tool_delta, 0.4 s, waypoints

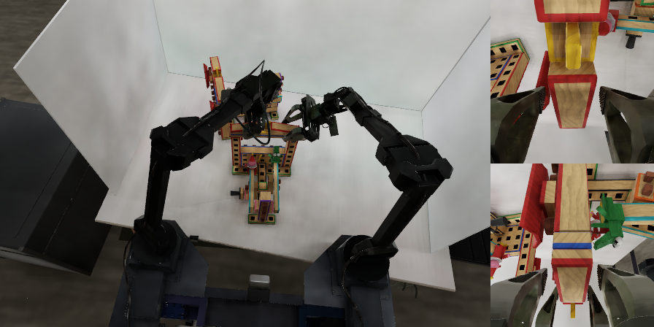R 137 763 566, -69 72 3, -4 0 -100, 55. L 11 763 569, -28 96 -1, -3 -2 -100, 54. Camera 996, 1 87 50, 100 -1 0

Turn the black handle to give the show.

R460498447502501495501 L485501443499501502486
